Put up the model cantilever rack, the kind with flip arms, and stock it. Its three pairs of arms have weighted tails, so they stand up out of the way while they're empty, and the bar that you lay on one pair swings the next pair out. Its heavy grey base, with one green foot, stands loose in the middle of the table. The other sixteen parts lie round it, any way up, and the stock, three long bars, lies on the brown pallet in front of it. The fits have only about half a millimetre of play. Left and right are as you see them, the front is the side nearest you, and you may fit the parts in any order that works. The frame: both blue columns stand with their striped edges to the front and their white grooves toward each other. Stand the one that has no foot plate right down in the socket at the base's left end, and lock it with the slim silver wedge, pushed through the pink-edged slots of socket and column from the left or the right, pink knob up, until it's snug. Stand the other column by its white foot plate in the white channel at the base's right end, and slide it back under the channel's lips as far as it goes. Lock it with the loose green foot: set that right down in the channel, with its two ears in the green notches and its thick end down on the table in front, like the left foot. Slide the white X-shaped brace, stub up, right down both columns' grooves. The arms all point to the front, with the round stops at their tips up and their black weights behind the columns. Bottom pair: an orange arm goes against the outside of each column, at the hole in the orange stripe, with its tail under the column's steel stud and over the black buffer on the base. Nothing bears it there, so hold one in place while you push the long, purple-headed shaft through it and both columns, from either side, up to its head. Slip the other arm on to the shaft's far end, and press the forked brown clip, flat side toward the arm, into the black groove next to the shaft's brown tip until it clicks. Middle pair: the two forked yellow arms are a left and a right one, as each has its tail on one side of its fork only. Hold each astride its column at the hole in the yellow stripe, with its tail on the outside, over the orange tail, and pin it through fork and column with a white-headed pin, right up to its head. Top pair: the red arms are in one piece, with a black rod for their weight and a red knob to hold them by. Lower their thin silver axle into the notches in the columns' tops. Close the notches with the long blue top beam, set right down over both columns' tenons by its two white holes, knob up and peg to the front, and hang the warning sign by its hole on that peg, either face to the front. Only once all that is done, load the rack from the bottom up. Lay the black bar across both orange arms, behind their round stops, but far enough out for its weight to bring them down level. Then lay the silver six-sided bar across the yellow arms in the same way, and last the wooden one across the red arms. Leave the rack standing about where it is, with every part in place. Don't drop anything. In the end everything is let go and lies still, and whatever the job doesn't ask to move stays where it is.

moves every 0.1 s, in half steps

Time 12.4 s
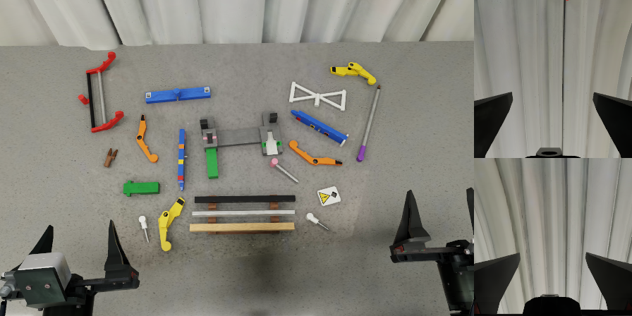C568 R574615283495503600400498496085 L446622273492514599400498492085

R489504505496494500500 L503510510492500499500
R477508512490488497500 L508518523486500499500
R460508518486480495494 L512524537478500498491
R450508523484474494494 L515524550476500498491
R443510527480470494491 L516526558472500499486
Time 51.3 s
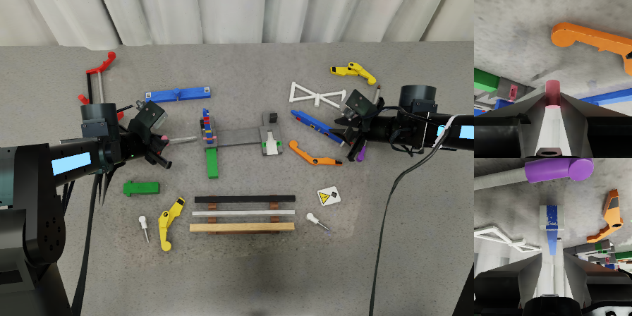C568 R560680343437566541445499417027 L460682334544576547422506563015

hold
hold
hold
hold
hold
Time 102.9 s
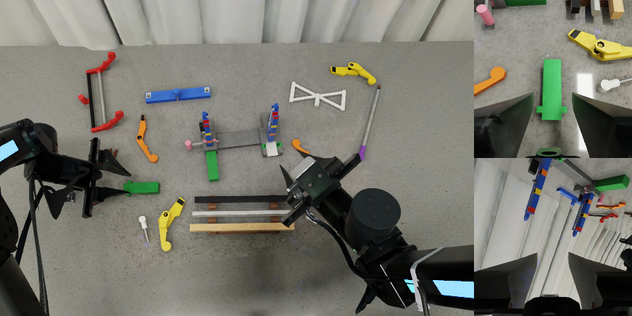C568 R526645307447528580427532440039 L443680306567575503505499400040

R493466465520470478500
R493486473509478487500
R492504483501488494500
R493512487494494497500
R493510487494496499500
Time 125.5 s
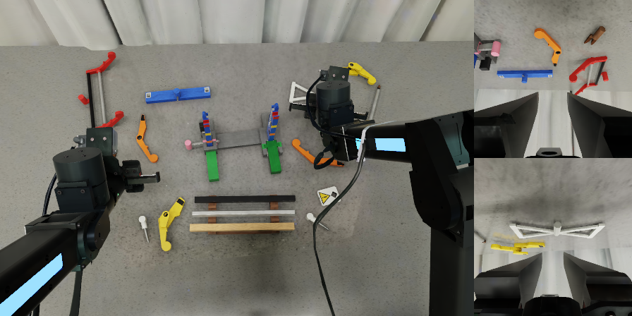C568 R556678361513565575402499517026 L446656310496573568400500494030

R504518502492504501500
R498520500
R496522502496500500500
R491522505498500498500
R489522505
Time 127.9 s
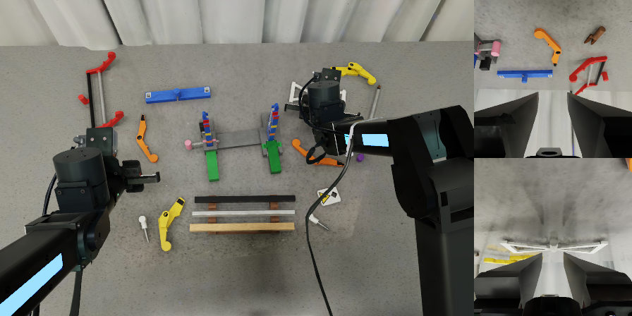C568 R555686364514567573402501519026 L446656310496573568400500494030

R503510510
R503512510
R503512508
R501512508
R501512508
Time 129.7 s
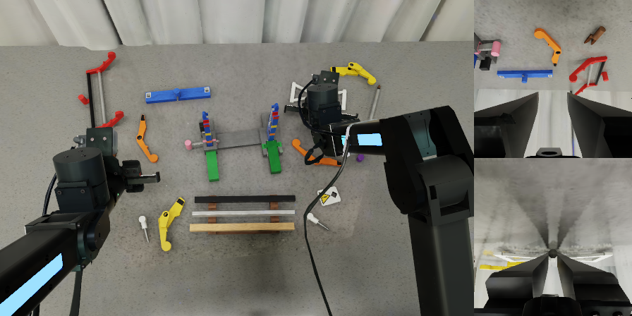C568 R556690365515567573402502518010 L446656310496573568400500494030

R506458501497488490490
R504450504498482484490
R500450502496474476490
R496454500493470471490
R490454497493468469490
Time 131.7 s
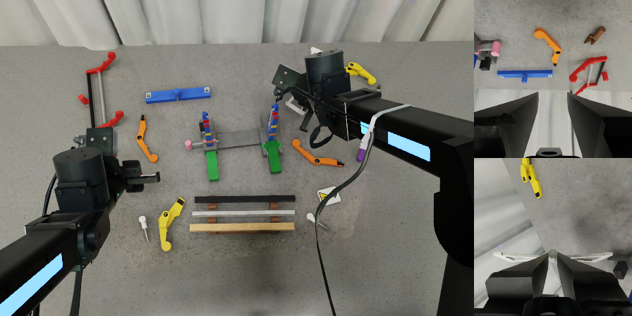C568 R546659358507571570466568435010 L446656310496573568400500494030

R475462490497466472490
R473462489499464472490
R473462489499464472490
R473462489499466470490
R473464489499466470490
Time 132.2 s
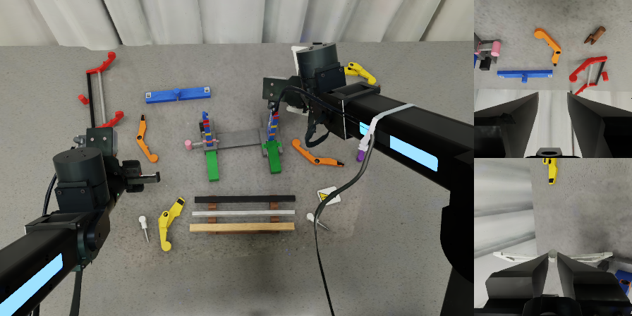C568 R540653355505572569502569428010 L446656310496573568400500494030

R473464489499466472490
R473464487499466472490
R473464487499464472490
R471464487499464472490
R471464487499464472490
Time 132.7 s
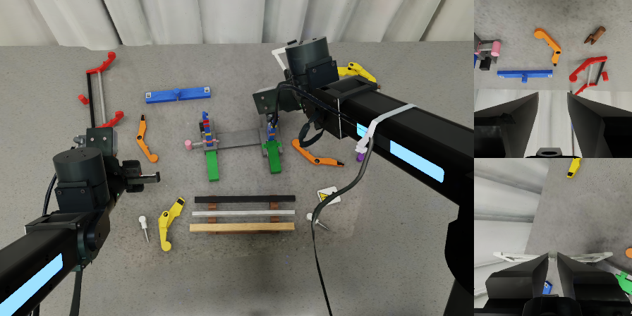C568 R535648353503573569534564431010 L446656310496573568400500494030

R469466485499464472490
R467466485499464472490
R469468485499464472490
R470468483501464472490
R470468483501464472490
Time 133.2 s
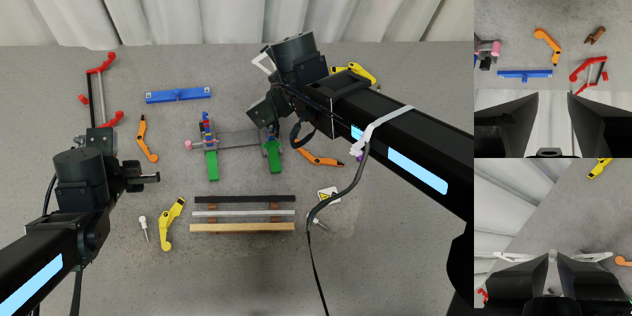C568 R528642350499573568568550446010 L446656310496573568400500494030

R468468483501464472490
R466470483501464472490
R468472483499464472490
R466472483499464472490
R466474481501464472490
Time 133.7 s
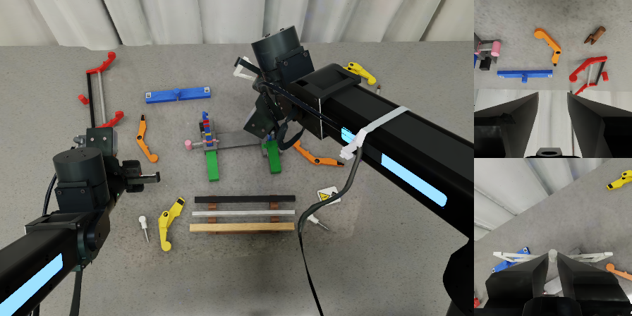C568 R520637346496574567589533469010 L446656310496573568400500494030

R464478478501464472490
R464476480501464472490
R464476480501464472490
R462482478501464472490
R477492484500478482490
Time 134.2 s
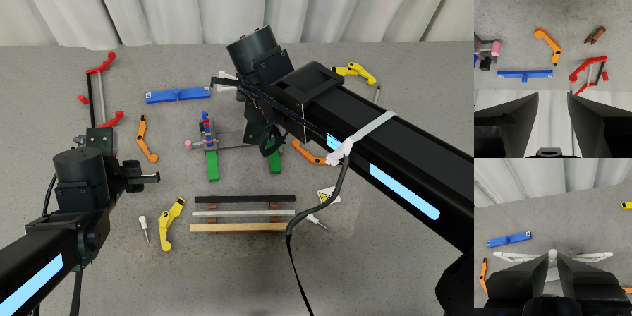C568 R512633343493575566599514494010 L446656310496573568400500494030

R479498486500482484490
R479502488500482484490
R475502486500480484490
R483500488499488490490
R491504493499492492490
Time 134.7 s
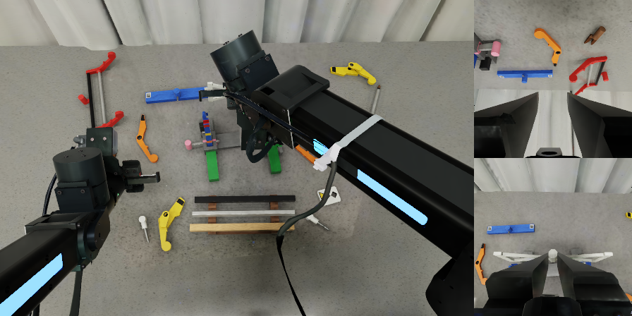C568 R507633340492575565600504507010 L446656310496573568400500494030

R493508493501494494490
R491510493501494494490
R486508495500494496490
R486506495500494496490
R490504495500496496490
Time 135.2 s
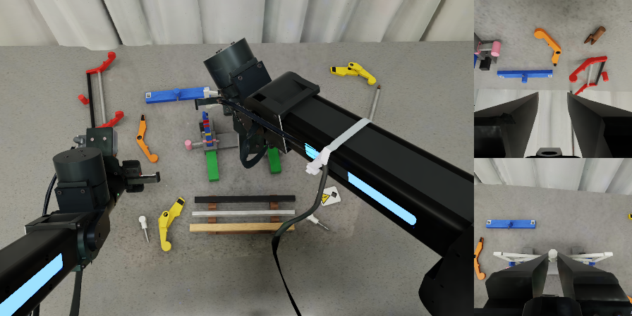C568 R505635339492576565599500512010 L446656310496573568400500494030

R494500497
hold
hold
hold
R500506500
R500516500502500502490
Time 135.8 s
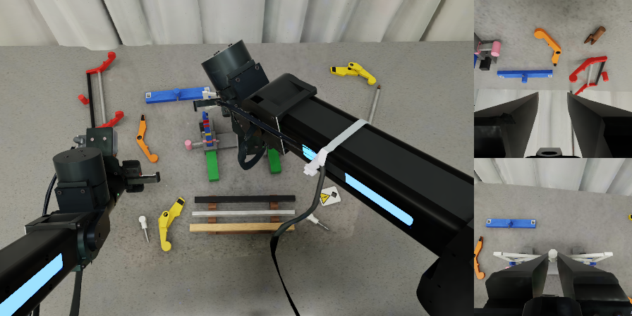C568 R504636339492576565599499513010 L446656310496573568400500494030

R500520500
R500516502
R498512502
R500514502
R500514500
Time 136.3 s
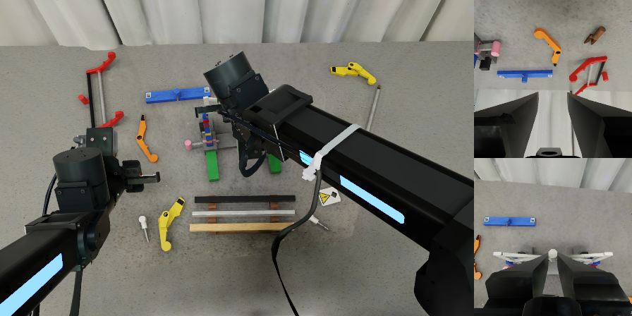C568 R504640339492575566599499513010 L446656310496573568400500494030

R500514500
R500514502
R500512502
R500510502
R500510500
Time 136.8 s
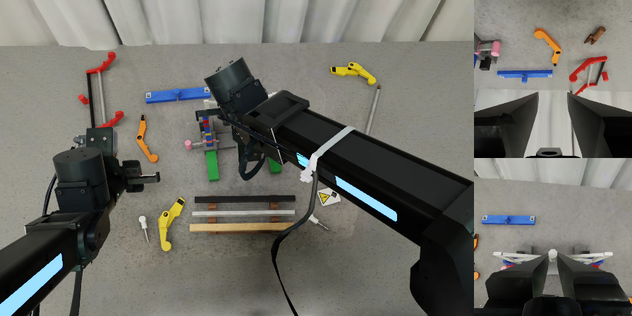C568 R504644339492575566599499513010 L446656310496573568400500494030

R502510500
R502510500
R500506502
hold
hold
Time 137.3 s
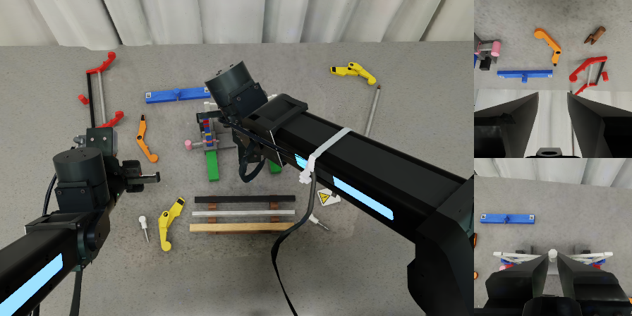C568 R504645339492575566599499513010 L446656310496573568400500494030

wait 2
R500518500
R498536500
R498546500
R498544500
R498540500
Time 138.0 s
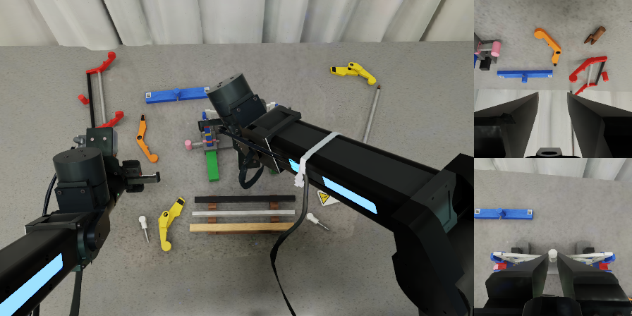C568 R504653339492575566599499513010 L446656310496573568400500494030

R498536502
R500528500
R500524500
R498520500
R498520498
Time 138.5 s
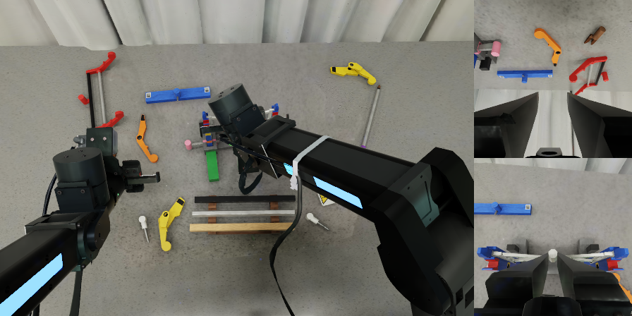C568 R504660339492575566599499513010 L446656310496573568400500494030

R500516498
R500514498
R498512498
R498512498
R498512496
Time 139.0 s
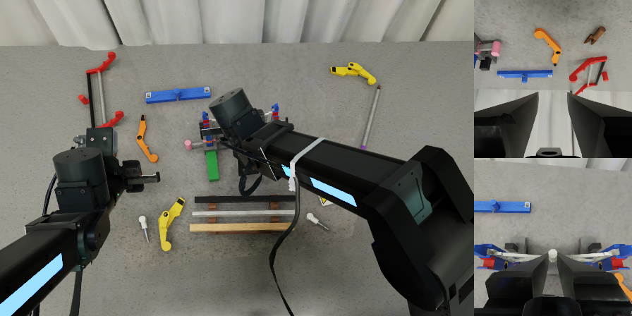C568 R504662339492575566599500513010 L446656310496573568400500494030

R498510496
R500506496
R500504496
R498504496
R498504496
R500504496
R500504496
R500504496
R500504496
R500504496
R500504496
hold
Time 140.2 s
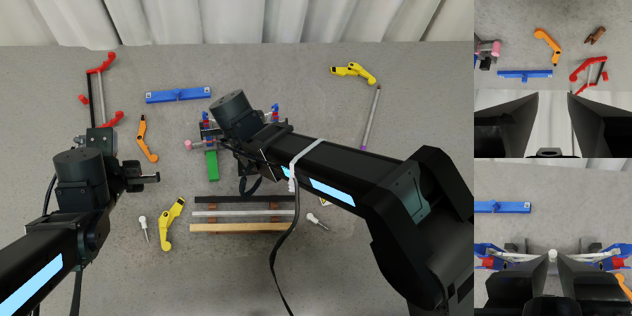C568 R504663339492574566599500512010 L446656310496573568400500494030

R500502500
R500500500
R500500500500500500514
R500500500500500500514
R500500502502500500511
R497492508
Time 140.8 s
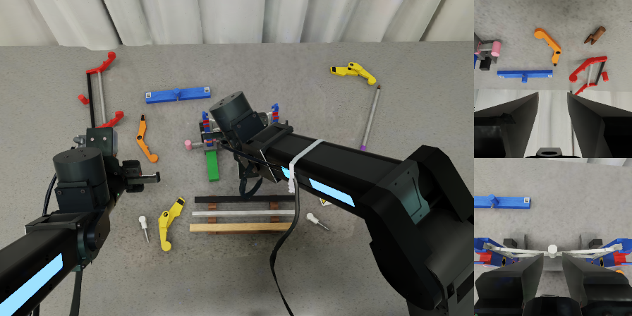C568 R505664338492576565599500513023 L446656310496573568400500494030

R499492508
R500494504
R502496502
hold
hold
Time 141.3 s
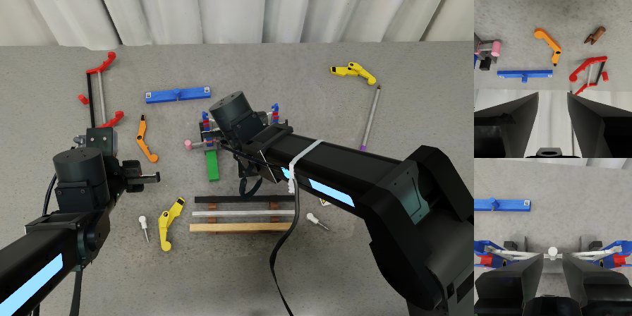C568 R504664338492575566599500513023 L446656310496573568400500494030

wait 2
R501486488
R502472476
R507466469500504504500
R513470465497510506500
R526484464493522509500
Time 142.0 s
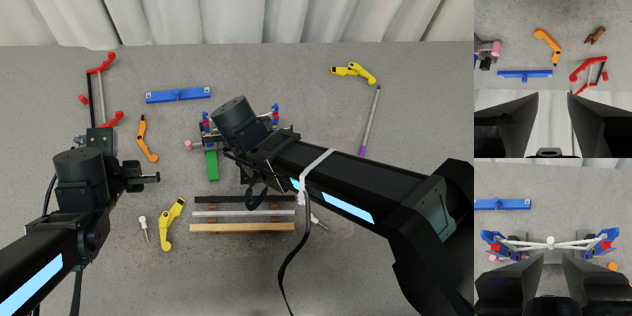C568 R506658332493575566600501509023 L446656310496573568400500494030

R532492463493530513500
R537498467490536517500
R539500472490540519500
R539500476490542519500
R538502478490542519500
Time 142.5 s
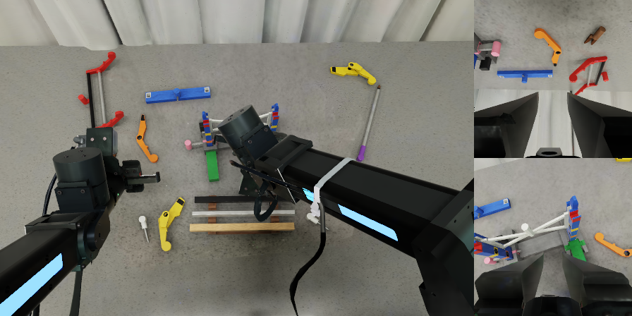C568 R514658326501578562598512484023 L446656310496573568400500494030

R536504479490542519500
R536506481490542521500
R536508483490542521500
R534508483490542521500
R530508483490542521500
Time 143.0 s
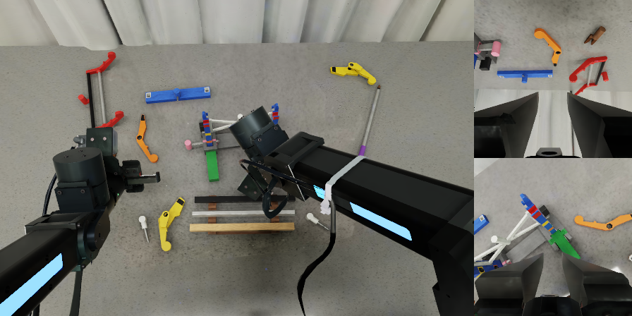C568 R522660322509583555585522453023 L446656310496573568400500494030

R530508485490542521500
R529510487490540523500
R527510489490540523500
R525512488490542521500
R525512488488542521500
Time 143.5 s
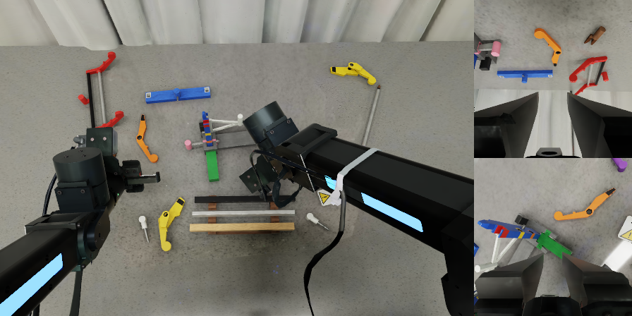C568 R529662319513588546559530425023 L446656310496573568400500494030

R525514490488542523500
R527518491488542521500
R523520490488540521500
R523520490488540521500
R523520492488542523500
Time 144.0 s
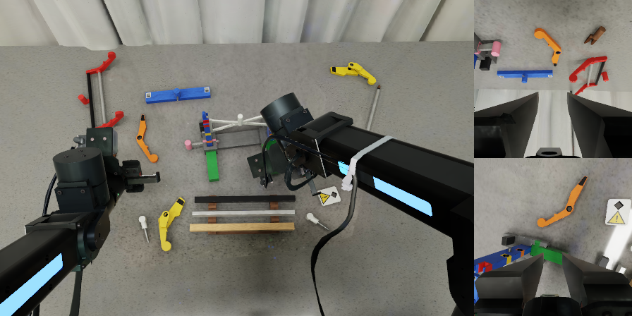C568 R536665319513593535528531409023 L446656310496573568400500494030

R521520494488542523500
R519522494488540521500
R519522494488540521500
R518522496488542521500
R518520500488542521500
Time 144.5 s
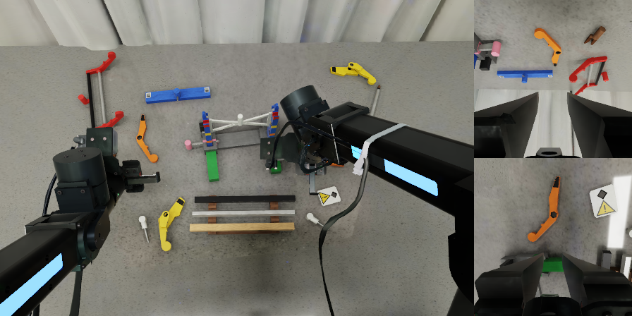C568 R541669319509596525494526404023 L446656310496573568400500494030

R518520500488542523500
R516522500488542523500
R516524504488540521500
R514524505488540521500
R514524505488542521500
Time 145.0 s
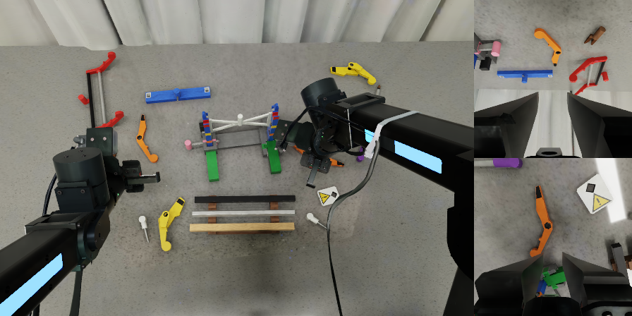C568 R546674321501599516460515410023 L446656310496573568400500494030

R511526507488542523500
R507526509490538521500
R505522511492530517500
R501518510495524514500
R499510508495516510500
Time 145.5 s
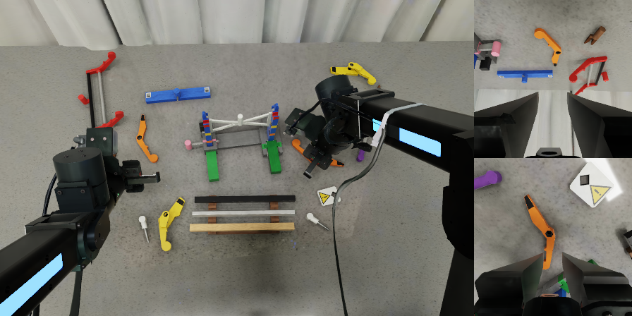C568 R548679323494599512438505421023 L446656310496573568400500494030

R497510506495510508500
R496512504495510508500
R498516504495510508500
R497514506495510508500
R497512506497510508500
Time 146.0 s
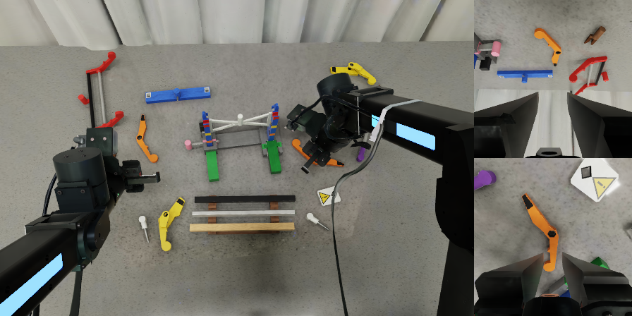C568 R548682325491599511433502426023 L446656310496573568400500494030

R496508502497506506500
R496506500
R496502500
R496502498
R496502498
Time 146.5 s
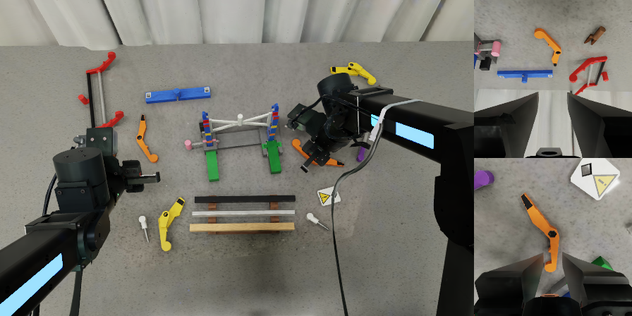C568 R548682326490599511432501427023 L446656310496573568400500494030

R496502498
hold
hold
hold
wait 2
R498514500
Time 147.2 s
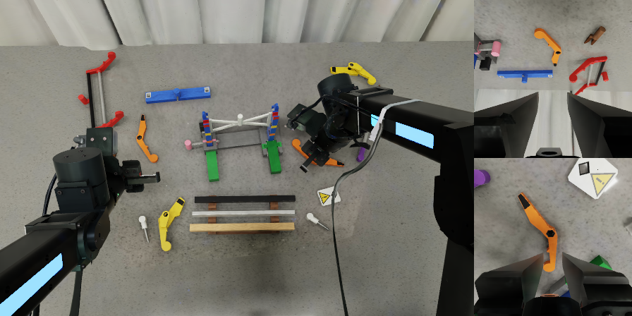C568 R548683326489599510432500427023 L446656310496573568400500494030

R498526502
R498522502
R496516504
R495514506
R496516504
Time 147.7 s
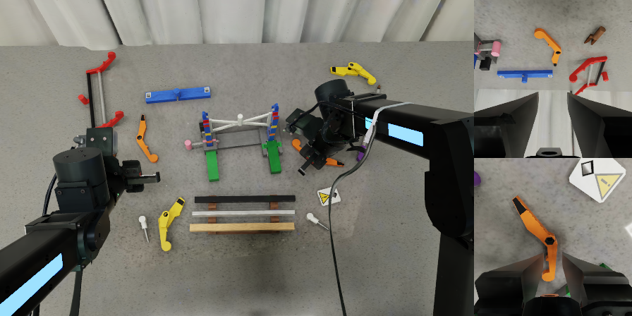C568 R548688325489599509431499427023 L446656310496573568400500494030

R496516504
R496514504
R496514504
R496512504
R496506504502500500477
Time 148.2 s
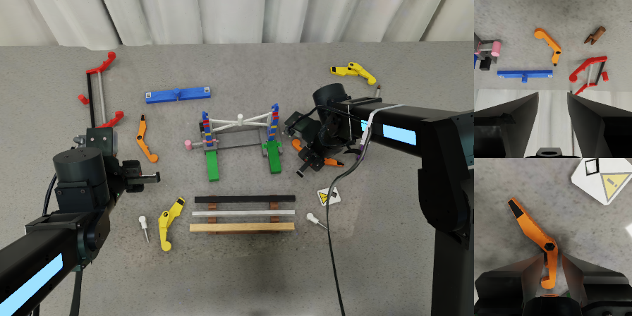C568 R547691326489599509431499427018 L446656310496573568400500494030

R498502504502500500477
R498500502502500500488
R498500502502500500488
R498500502502498500488
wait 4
R504484502 L514498499504508500500
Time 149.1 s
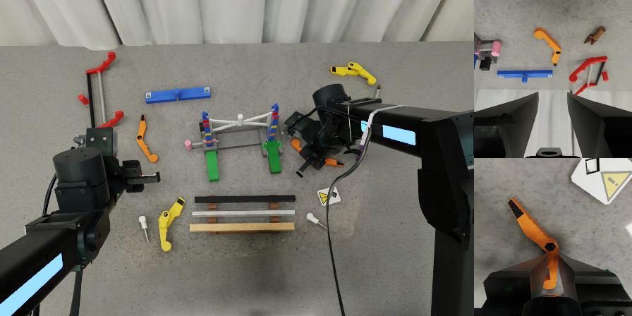C568 R547691326489599510431500427012 L446657310496573568400500494030

R510468503502498502490 L526498501508514501500
R524456502507490507490 L546494502516524500500
R536452503513484511490 L556488505522530500500
R536456502519478516490 L564486504526534501500
R534456503524474518490 L568486505528536501500
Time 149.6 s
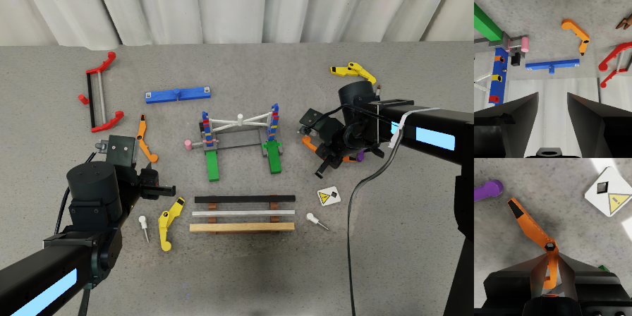C568 R554683325480597516439501421012 L457656309511563576401500514030

R524456504526470521490 L570486505528538501500
R522456504526470521490 L570484505528538501500
R516458502526470521490 L570484505528538501500
R512458499526470521490 L570486503528538501500
R510460497528470521490 L570486501528538501500
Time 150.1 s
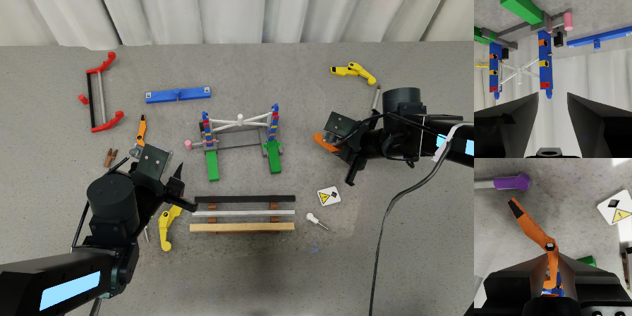C568 R559675324460587528457509410012 L473654310535547581409495542030

R508460497528470521490 L570486499528538503500
R507460495526468521490 L570486499528538503500
R503460494526468521490 L573486497528538501500
R501462490526470521490 L572484499528538501500
R499462488526470523490 L573484497528538501500
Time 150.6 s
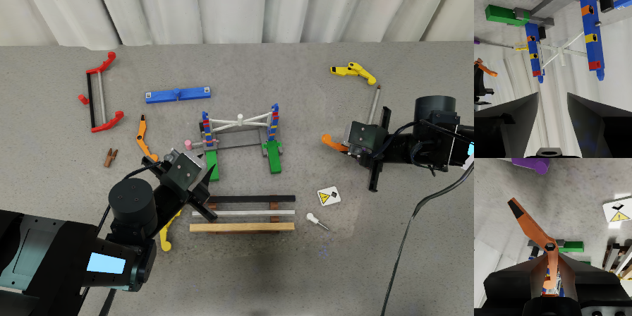C568 R561669322440573532476522406012 L490652310558532575426484565030

R497462488526470523490 L571486497528538501500
R495462485526470523490 L571490495528538501500
R492464483524470522490 L571490495526538501500
R490468481522470522490 L571490493526538501500
R488470477522470522490 L571492493526536501500
